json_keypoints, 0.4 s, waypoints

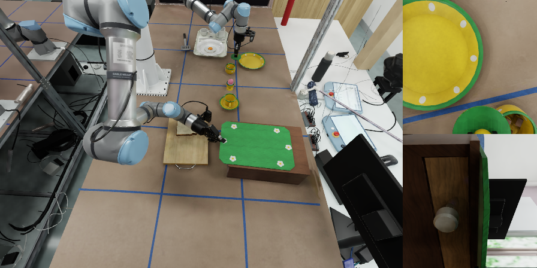R 484 -564 138, 83 -56 -1, 0 0 100, 5. L 592 193 116, 0 0 -100, -24 -97 0, 26. Camera 400 -1124 1003, -2 57 -82, 100 5 0
{"right": {"points": [385.1, -496.5, 139.1, 484.3, -563.8, 125.8, 484.4, -563.9, 151.1]}, "left": {"points": [592.4, 192.4, 235.6, 586.4, 170.8, 115.5, 597.3, 215.1, 115.7]}}

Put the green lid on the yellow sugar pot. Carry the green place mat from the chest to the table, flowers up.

{"right": {"points": [384.2, -497.5, 138.1, 484.4, -563.6, 128.7, 484.3, -563.6, 148.7]}, "left": {"points": [558.3, 141.9, 244.1, 555.7, 132.5, 124.1, 559.8, 152.1, 124.2]}}
